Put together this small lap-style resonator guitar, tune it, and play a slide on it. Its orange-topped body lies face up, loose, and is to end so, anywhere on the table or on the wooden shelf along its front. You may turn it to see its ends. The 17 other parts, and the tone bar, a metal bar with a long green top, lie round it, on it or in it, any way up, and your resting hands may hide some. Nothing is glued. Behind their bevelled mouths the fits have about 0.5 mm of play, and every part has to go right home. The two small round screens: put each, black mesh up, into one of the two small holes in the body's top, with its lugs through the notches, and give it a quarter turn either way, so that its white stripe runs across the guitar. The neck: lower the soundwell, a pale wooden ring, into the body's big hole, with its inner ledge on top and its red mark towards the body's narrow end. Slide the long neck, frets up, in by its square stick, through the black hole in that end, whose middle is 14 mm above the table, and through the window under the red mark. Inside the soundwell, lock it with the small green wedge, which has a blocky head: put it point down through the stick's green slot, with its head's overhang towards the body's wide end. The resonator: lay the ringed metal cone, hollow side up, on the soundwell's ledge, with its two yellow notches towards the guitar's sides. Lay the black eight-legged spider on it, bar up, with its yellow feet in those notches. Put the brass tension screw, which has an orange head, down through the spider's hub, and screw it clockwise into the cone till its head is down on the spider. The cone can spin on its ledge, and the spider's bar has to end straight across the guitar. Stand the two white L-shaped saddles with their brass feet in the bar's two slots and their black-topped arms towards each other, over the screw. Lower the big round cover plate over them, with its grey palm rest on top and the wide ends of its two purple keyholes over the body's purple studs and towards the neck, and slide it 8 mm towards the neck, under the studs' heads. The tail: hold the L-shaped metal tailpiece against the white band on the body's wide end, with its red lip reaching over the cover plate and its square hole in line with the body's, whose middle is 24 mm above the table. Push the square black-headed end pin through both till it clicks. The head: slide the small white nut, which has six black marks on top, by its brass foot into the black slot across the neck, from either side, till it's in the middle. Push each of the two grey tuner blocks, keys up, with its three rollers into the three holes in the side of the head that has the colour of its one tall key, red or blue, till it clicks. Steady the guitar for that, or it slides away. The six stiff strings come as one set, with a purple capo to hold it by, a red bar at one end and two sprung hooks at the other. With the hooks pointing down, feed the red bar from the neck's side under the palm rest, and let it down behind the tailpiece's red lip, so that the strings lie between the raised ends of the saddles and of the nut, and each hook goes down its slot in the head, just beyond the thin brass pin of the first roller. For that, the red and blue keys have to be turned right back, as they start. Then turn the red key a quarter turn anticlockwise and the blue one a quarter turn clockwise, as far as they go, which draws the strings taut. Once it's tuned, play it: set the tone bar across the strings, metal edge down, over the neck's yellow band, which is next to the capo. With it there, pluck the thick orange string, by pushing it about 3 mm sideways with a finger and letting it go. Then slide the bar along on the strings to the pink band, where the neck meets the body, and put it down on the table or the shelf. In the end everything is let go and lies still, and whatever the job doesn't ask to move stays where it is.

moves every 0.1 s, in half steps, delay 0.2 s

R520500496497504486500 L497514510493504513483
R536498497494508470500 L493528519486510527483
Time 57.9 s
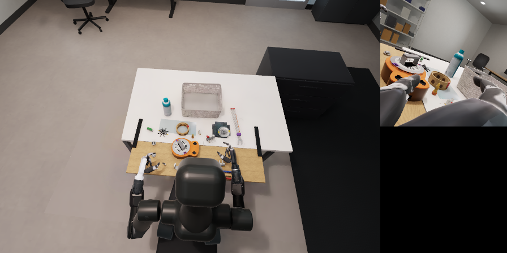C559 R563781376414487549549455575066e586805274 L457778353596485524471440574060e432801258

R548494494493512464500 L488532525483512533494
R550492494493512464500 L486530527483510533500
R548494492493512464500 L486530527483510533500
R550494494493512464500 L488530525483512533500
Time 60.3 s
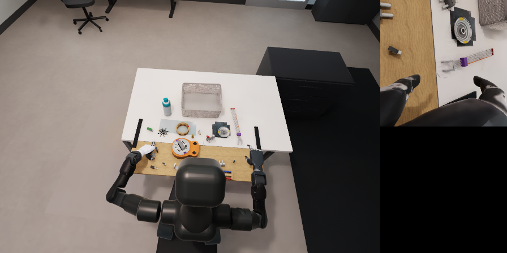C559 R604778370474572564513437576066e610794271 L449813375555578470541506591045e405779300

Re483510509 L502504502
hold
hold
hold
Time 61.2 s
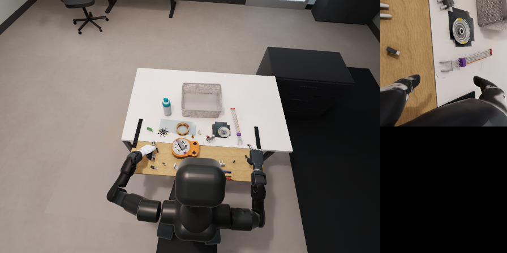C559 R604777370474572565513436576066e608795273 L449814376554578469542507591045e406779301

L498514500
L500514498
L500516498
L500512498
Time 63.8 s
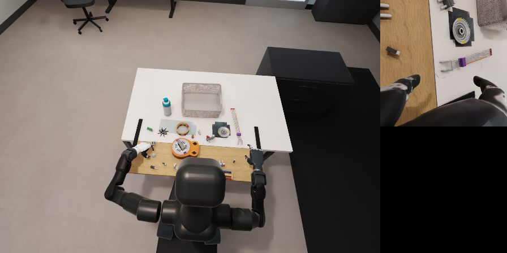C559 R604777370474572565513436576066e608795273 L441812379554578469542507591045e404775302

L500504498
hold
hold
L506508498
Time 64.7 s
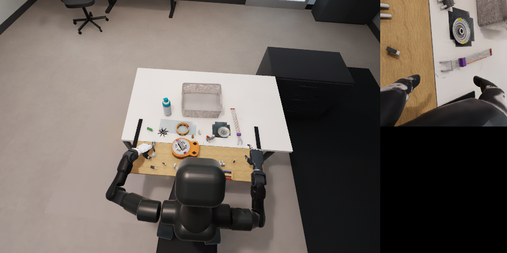C559 R604777370474572565513436576066e608795273 L442815378554578469542507591045e405777302

L504510496
L504508498
L504508498
L502504500
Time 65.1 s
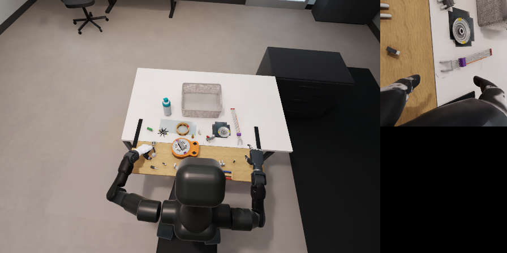C559 R604777370474572565513436576066e608795273 L443817378554578469541507591044e405778301

L502504498
L504504498
L502504498
L502504498
L504502498
L504502498
L502504498
L502504498498500500475
L502502498498500500475
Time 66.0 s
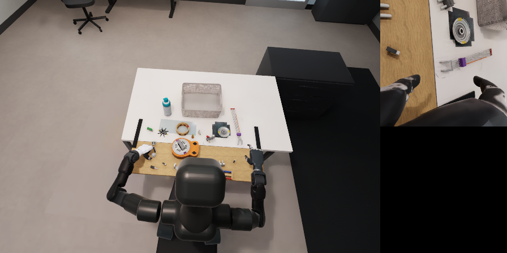C559 R604777370474572565513436576066e608795273 L443817378554578470541507591044e406779301

L498500500500500500492
L498500500500500500493
L498500500500500500493
hold
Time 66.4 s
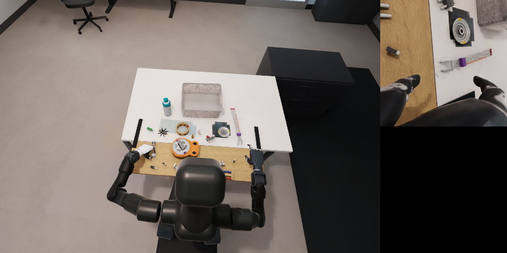C559 R604777370474572565513436576066e608795273 L444817378554578470541506591029e406778301

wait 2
L498500500500500502504
L496476500
L498452502
L498460504
L500476506
L502488506
L504490504
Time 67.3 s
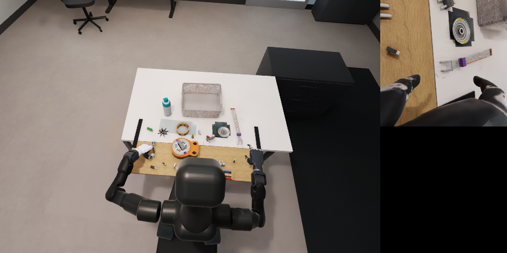C559 R604777370474572565513436576066e608795273 L443814377553579468541509591028e404777301

L504490504
L504490504
L502492504
L502494502
hold
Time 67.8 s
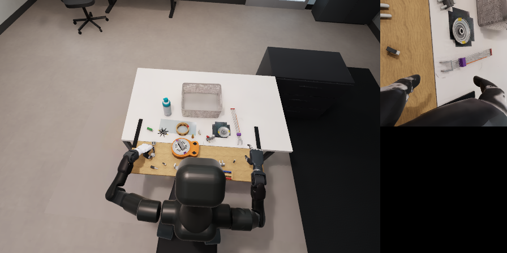C559 R604777370474572565513436576066e608795273 L443813377553579469541508591028e404777302

hold
hold
hold
R500500500500500500478 L504500524514500505500
R500500500500500500478 L510500547527500512500
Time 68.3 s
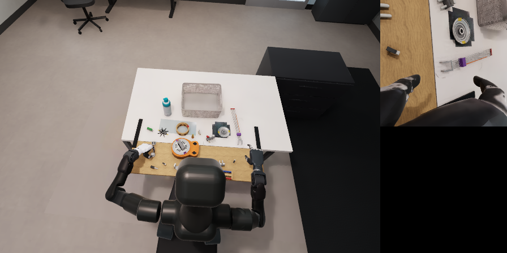C559 R604777370474572565513436576066e608795273 L443813377553579469541508591028e405777302

R500500500500500500494 L521496557533502513500
L526494554535506513500
L528488550535508513500
Re488506505 L530484548533508513500
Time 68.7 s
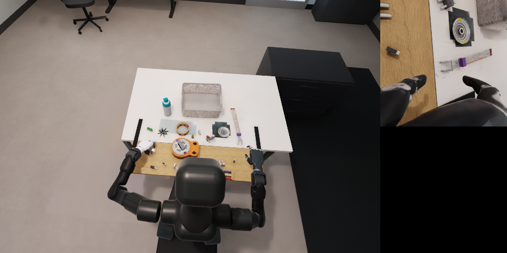C559 R604777370474572565513436576045e608796273 L445811388545589488541491591028e407779304

Re486508505 L534482543533510511500
L539478541535512511500
L541478537535514511500
L545476533533514511500
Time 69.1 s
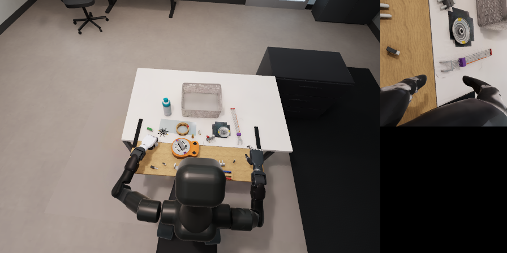C559 R604777370474572565513436576045e607796273 L450807397535593509548473584028e411781307

L548474526533516511500
L552470524533518509500
L554472518531518510500e508496519
L555472516531518510500e508494519
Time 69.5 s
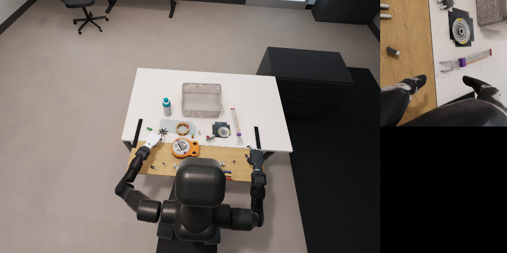C559 R604777370474572565513436576045e606796273 L458801403529591529559459569028e415783310

L557472510531520512500
L557468506531522510500
R474502500500488502500 L560470499531524508500
R448504502498474504500 L562474497531524508500
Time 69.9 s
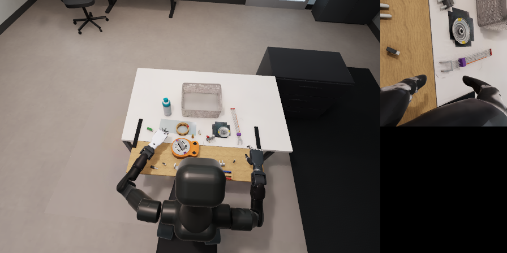C559 R604777370474572565512436576045e606796273 L468795406528584546571450550028e417782313

R434502503498468506500 L565478491529524510500
R430502506498466504500 L567478487527524510500
R460500503500480502500 L543488489514516505500
R460500503500480502500 L541488487514516505500
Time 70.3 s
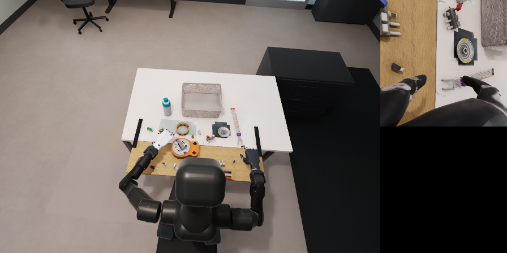C559 R591778370459571557499437578045e607796275 L480790405531575558580447526028e419782316

R440500503498472504500 L553486480523522508500e503490516
R456500503498480502500 L541490485516518505500e501490514
R454500504498480502500 L539492483514518505500
R438502503498472504500 L546488476521522508500
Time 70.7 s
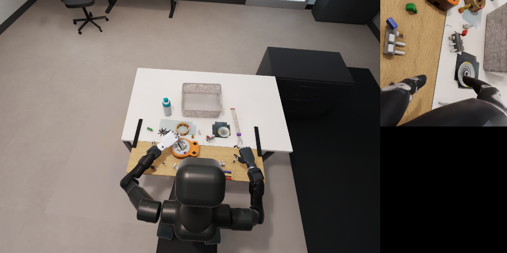C559 R583778371450570550489437577045e607795277 L489787401537569562584447510028e420782318

R452502504498478502500e523482516 L539494481517516507500
R452502504498478502500e528478520 L538494479514516505500
R442502503496474500500 L546492470518522505500
R452502504496480500500 L540494475514520505500
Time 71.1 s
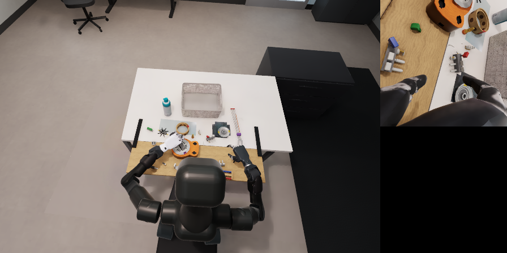C559 R572779371440569540478438575045e609793281 L495785398541563566587451494028e421781320

R446498504498478502500 L538498475514518505500
R434500503496472504500e513478539 L542500469519522507500
R442500505496476502500e519474535 L538500471514520505500
R448500506496480498500 L536502469513520507500
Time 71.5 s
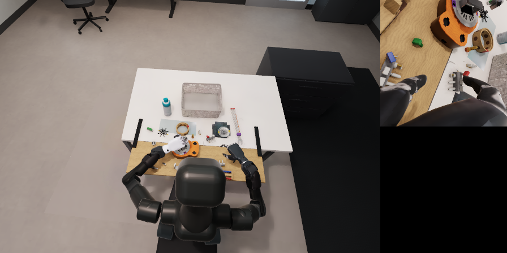C559 R560779372433569527467439572045e610791287 L503784392548556567586456475028e423780322

R440498507496476500500 L537502465517522507500
R438498503496476502500 L534502467514520505500
R434498505494478502500e498476548 L533506465513520507500
R428498504494476502500e498472552 L533508461515524509500
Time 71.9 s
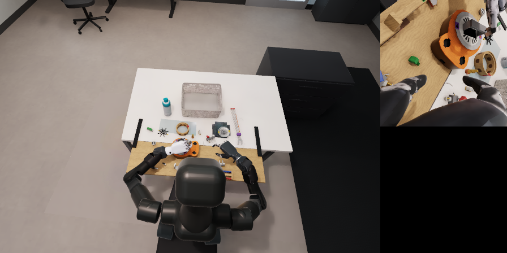C559 R549780373430570515456441568045e610787295 L509784386555552565583463459028e425780324

R440498505496480500500 L531506465515522507500
R452496508496486500500 L528508468512520505500
R452498504496486500500 L525510466511520507500
R454502500496486502500e497480532 L522512468511518507500
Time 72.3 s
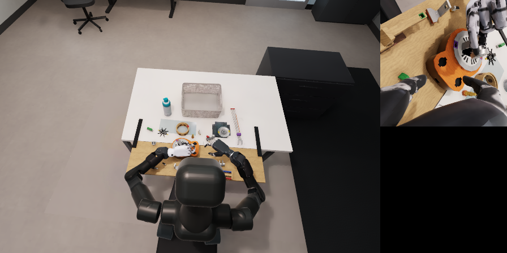C559 R538780373428570503448443564045e608784304 L514785379562548562578472444028e426779326

R466500501496490502500e506476526 L516508477508514505500
R480508502 L514508479506512504500
R490508505 L513508481506510504500
R490510501 L511508483504508504500
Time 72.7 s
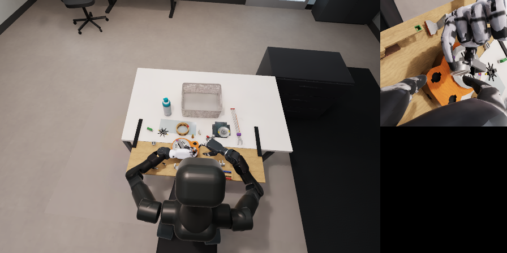C559 R530780373428569495443444560045e607782308 L517786374567547558572478435028e427778328

R490512501e510490503 L509506485504508502500e499486512
R490512499e512486505 L509506485504510502500e499484514
R494512498 L509508485504510504500
R498508502 L505506490504506504500
